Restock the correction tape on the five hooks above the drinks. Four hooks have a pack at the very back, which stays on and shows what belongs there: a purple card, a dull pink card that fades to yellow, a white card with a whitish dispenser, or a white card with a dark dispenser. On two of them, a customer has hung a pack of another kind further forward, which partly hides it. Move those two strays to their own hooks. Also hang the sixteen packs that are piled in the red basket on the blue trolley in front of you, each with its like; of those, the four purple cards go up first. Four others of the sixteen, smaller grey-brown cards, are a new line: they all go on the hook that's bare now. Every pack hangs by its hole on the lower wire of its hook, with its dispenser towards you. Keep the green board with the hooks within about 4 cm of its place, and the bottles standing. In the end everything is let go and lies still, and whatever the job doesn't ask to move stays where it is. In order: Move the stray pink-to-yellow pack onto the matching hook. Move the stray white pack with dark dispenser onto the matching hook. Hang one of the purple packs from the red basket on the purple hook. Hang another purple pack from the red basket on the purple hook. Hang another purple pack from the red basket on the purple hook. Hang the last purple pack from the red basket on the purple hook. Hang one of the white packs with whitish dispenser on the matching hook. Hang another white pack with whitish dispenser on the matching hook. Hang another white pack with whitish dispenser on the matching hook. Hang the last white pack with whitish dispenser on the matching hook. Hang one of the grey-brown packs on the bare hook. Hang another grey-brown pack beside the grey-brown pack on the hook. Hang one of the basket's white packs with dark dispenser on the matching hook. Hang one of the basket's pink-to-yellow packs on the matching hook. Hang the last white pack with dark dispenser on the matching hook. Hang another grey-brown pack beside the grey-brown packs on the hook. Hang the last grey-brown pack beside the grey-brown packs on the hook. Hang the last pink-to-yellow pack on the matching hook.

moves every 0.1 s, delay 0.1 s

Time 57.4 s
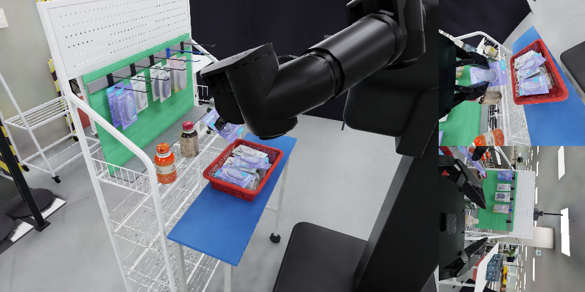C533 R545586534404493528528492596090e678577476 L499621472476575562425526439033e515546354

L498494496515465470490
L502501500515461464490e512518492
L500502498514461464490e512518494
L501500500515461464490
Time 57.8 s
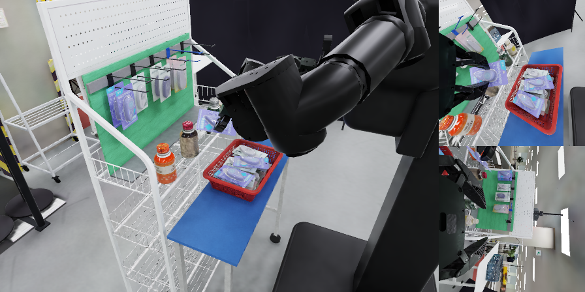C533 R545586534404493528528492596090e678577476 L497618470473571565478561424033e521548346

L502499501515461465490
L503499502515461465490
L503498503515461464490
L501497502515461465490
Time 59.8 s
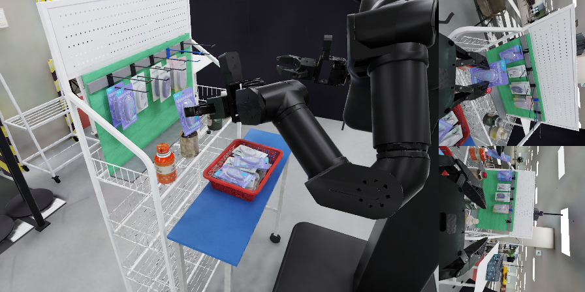C533 R545586534404493528528492596090e678577476 L472597453428536560567514573033e563586347

L480496496503493506490
L480499499503493505490
L474496499504491507490
L476499500504491506490
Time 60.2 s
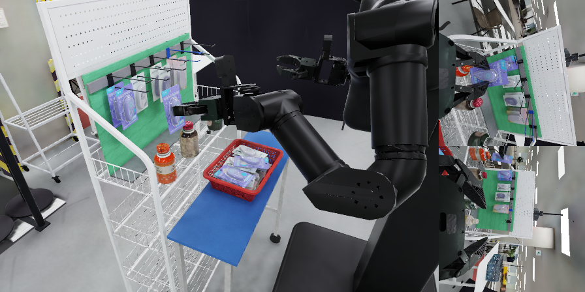C533 R545586534404493528528492596090e678577476 L464594451419526553558518580033e564589349

L486499500502495504490
L489499500502496503490
L487498499502496504490
L487499500502496503490
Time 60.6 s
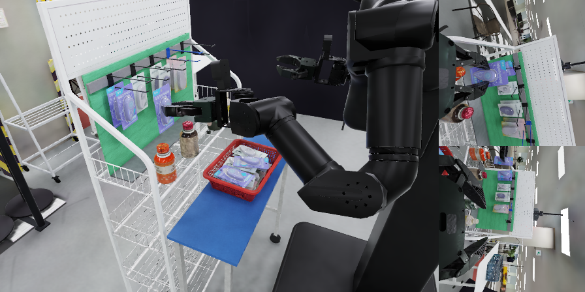C533 R545586534404493528528492596090e678577476 L456594450413517546548518586033e564592354

L489499500502496502490
L491498500502497502490
L492499500501497502490
L492499499501497502490
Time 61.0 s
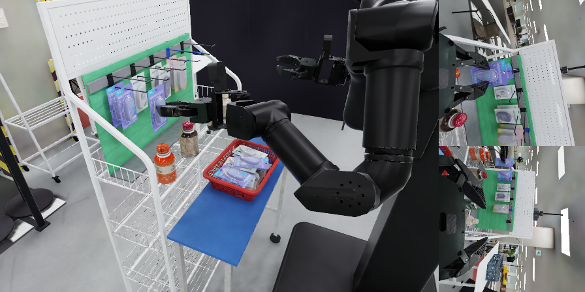C533 R545586534404493528528492596090e678577476 L452593450410514542544518588033e563594357

L492498500501498502490
L493499500501498502490
L496499500
hold
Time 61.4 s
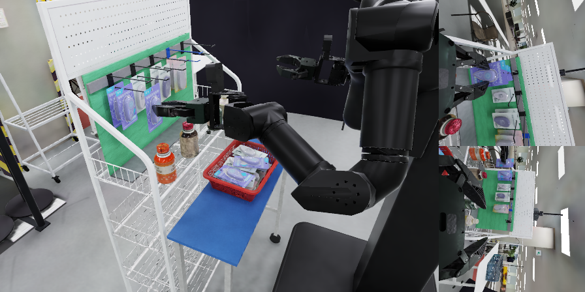C533 R545586534404493528528492596090e678577476 L449593450409511539541519589032e562594359

hold
hold
L497500501
L496501502
L496502502
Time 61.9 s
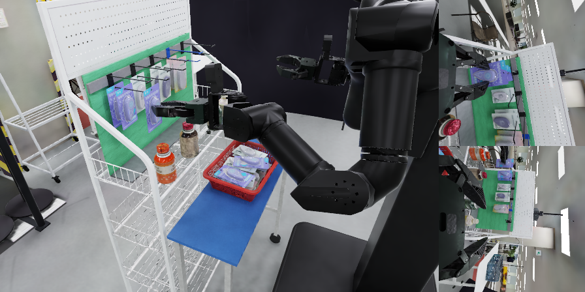C533 R545586534404493528528492596090e678577476 L449593450408511539540518590032e562595359

L496501502
L496501502
L496501503
L495503503
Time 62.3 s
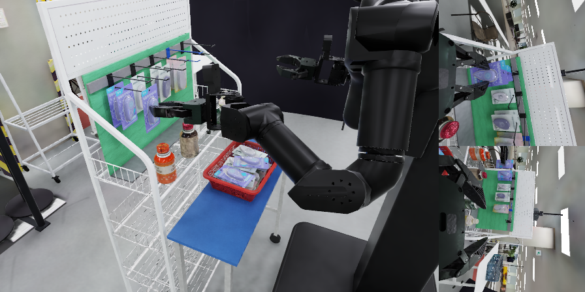C533 R545586534404493528528492596090e678577476 L447594451408511539540518590032e561595360

L494503503
L495502502
L498500502
hold
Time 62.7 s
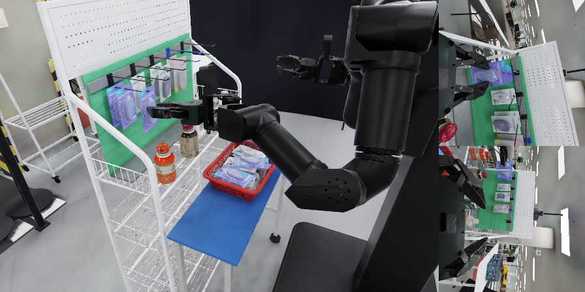C533 R545586534404493528528492596090e678577476 L445595451408511539540518590032e560595362

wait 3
L496502502
L492504504
L484503507
L480502509
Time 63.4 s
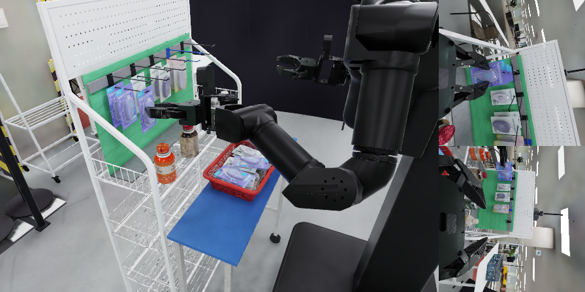C533 R545586534404493528528492596090e678577476 L443596453408511539540518590032e558595363

L480500508
L489500505
L491500504
L491501504
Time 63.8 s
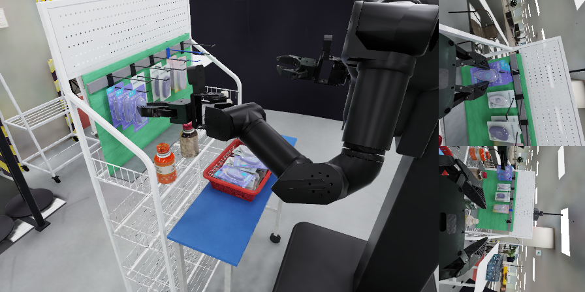C533 R545586534404493528528492596090e678577476 L437596455408510539540518590032e554596367

L490500504
L492500504
L493500504
L493500503
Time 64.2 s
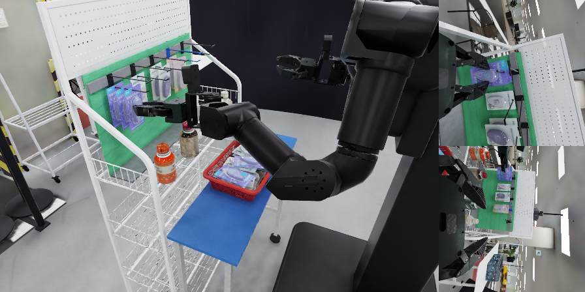C533 R545586534404493528528492596090e678577476 L433596457408511539540518590032e551596370

L493500503
L494500502
L497500502500500500518
L499500501500500500518
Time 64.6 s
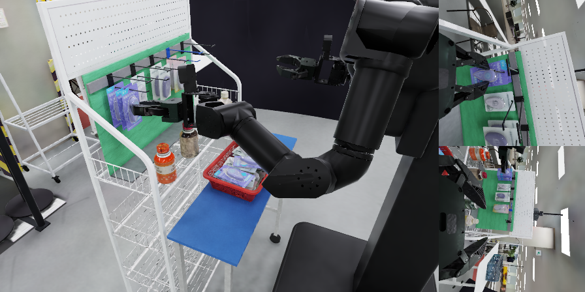C533 R545586534404493528528492596090e678577476 L431596458408511539540518590033e549596372

L500500500500500500516
L500501500500500500507
hold
hold
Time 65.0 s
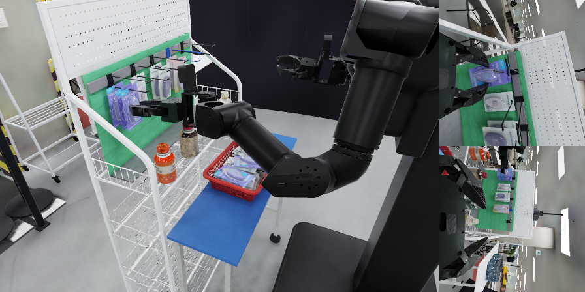C533 R545586534404493528528492596090e678577476 L430596458408510539540518590050e549596371

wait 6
L511500495
L522501490
L531502488499501499500
L534503488498503498500
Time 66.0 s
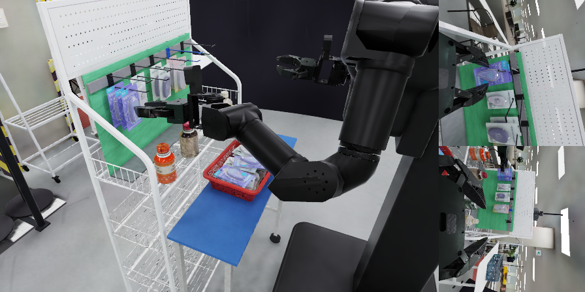C533 R545586534404493528528492596090e678577476 L436596456409511539541518590050e553596368

L535502489498504497500
L523501492499502498500
L524502496497505496500
L531506498494509493500
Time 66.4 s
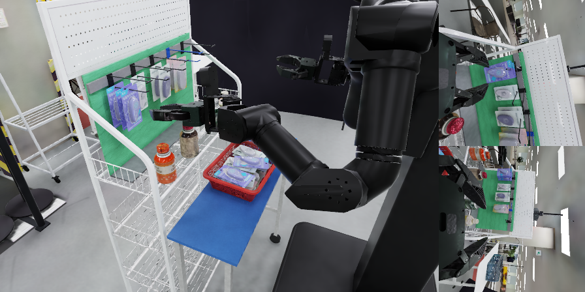C533 R545586534404493528528492596090e678577476 L448598453411515544546519587050e560594359

L528503498495508494500
L529504500495510493500
L533508502493513491500
L532508501491513490500
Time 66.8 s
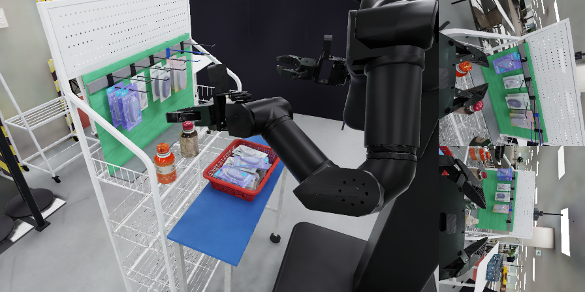C533 R545586534404493528528492596090e678577476 L459601453419527552558519579050e561590352

L529509502492513490500
L524509501492513490500
L521511500492512489500
L516511500492511489500
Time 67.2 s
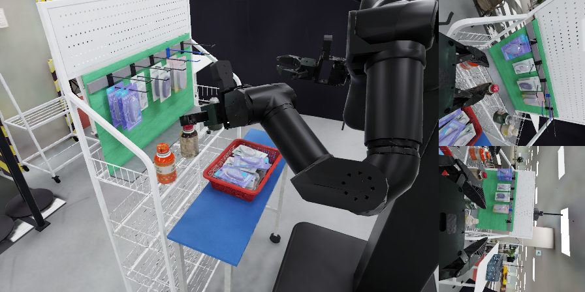C533 R545586534404493528528492596090e678577476 L473607454439548563577515562050e556583345

L514513500492511488500
L512515499492511488500
L513516500492511488500
L514517500492510487500e472490509
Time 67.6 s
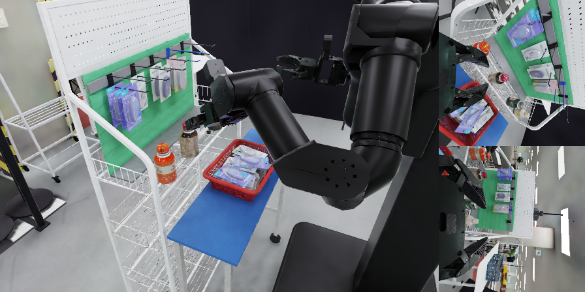C533 R545586534404493528528492596090e678577476 L481613455461564566588506547050e546579346

L513516500492510487500
L513516500491511487500
L514517500491511488500
L508510500492525508500
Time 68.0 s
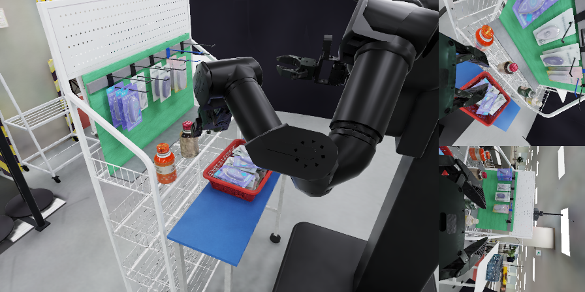C533 R545586534404493528528492596090e678577476 L487620456485577562594493532050e535573349

L501504498493539527500e484446471
L507503497493546533500
L510505499493546532500
L507504498494545532500
